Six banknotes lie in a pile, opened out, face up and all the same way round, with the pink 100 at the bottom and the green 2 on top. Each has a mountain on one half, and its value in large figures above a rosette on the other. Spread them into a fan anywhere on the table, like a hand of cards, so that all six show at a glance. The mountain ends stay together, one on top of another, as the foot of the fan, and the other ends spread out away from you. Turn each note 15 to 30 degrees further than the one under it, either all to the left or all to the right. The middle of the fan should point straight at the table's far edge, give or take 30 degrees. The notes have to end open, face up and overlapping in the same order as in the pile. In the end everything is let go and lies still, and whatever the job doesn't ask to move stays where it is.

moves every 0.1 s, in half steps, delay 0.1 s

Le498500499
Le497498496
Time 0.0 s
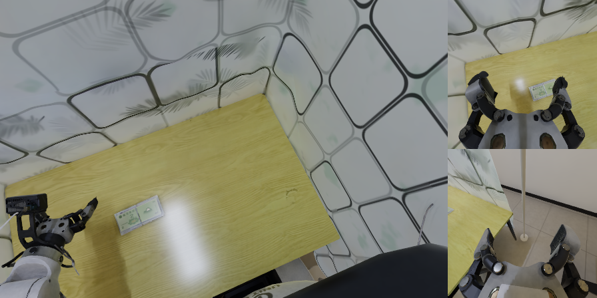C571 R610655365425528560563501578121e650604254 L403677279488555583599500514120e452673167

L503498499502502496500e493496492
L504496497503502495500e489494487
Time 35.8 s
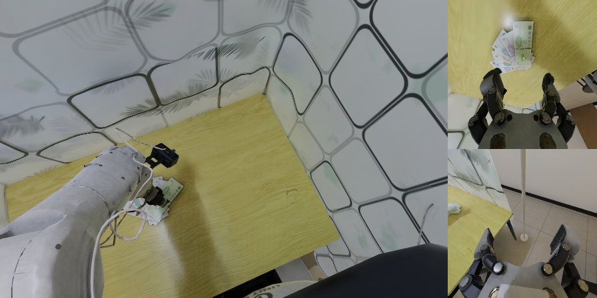C571 R610655365425528560563501578121e650604254 L450700285500600500582500443080e456571242

hold
hold
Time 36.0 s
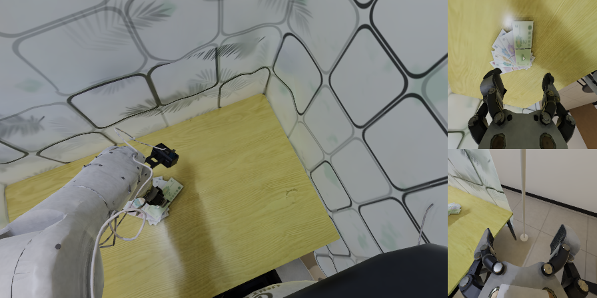C571 R610655365425528560563501578121e650604254 L450700285500600500582500443080e456571241

hold
hold
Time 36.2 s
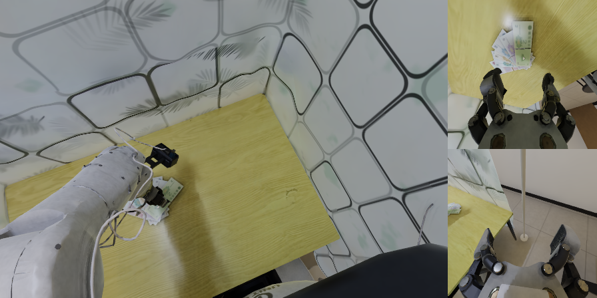C571 R610655365425528560563501578121e650604254 L450700285500600500582500443080e456571241

hold
hold
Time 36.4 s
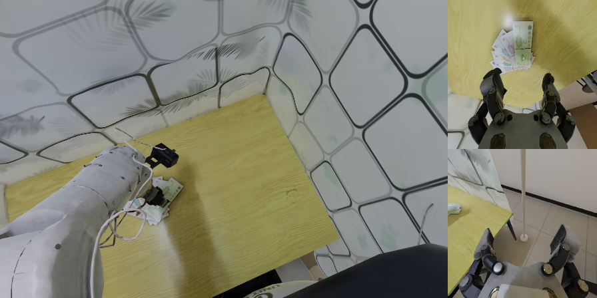C571 R610655365425528560563501578121e650604254 L450700285500600500582500443080e456571241

done
